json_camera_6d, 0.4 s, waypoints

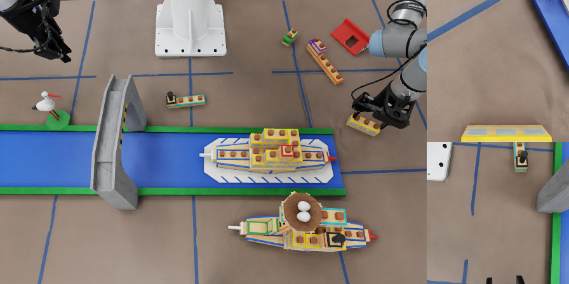R -403 -241 749, 22 38 90, 16 90 -42, 29. L 499 -66 889, -4 42 91, -89 -42 16, 87. Camera 791, 5 -42 -91
{"right": {"position": [-0.403, -0.241, 0.749], "rotation": [0.963, -0.234, -0.132, 0.160, 0.895, -0.415], "gripper": 0.029}, "left": {"position": [0.499, -0.066, 0.889], "rotation": [-0.451, 0.802, -0.393, -0.892, -0.425, 0.156], "gripper": 0.087}}

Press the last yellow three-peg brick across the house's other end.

{"right": {"position": [-0.403, -0.241, 0.748], "rotation": [0.963, -0.233, -0.132, 0.160, 0.896, -0.415], "gripper": 0.030}, "left": {"position": [0.498, -0.065, 0.889], "rotation": [-0.451, 0.802, -0.393, -0.892, -0.425, 0.156], "gripper": 0.048}}
